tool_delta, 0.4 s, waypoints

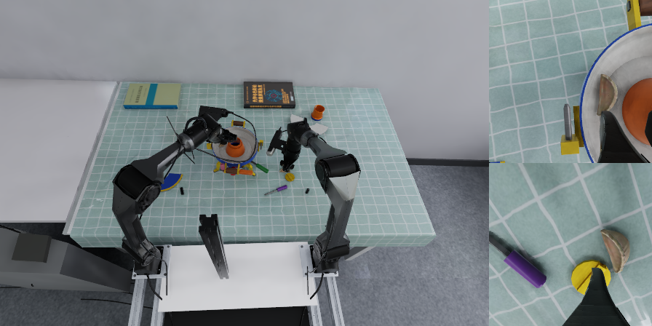R 196 913 555, 1 100 1, 41 -1 91, 50. L -80 786 590, 8 88 46, 98 0 -18, 27. Camera 968, 1 85 52, 100 -2 0

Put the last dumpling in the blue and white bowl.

R506500538499500501501 L500500500500500500499
